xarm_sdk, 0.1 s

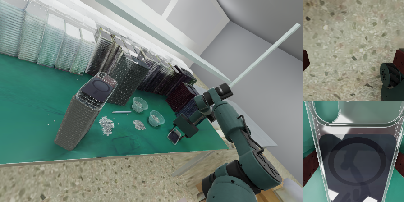R 391 -926 16, 0 0 -100, -100 -8 0, 75. L 363 413 -339, 24 1 -97, -2 -100 -1, 86. Base. Head -60 51. Camera 416 -30 551, 25 -85 -47, -66 -50 56
right.set_servo_cartesian([390.7, -925.9, 15.6, -179.8, -0.1, -85.3])
right.set_gripper_position(738)
left.set_servo_cartesian([363.3, 412.5, -339.4, -179.1, -13.6, -1.2])
left.set_gripper_position(850)
base.move(0.0, 0.0, 0.0)
head.move(-60.1, 51.4)

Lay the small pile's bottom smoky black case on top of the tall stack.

right.set_servo_cartesian([388.2, -929.1, 26.0, -179.6, -0.4, -85.7])
right.set_gripper_position(340)
left.set_servo_cartesian([363.2, 412.4, -339.5, -179.1, -13.5, -1.2])
head.move(-60.0, 51.5)
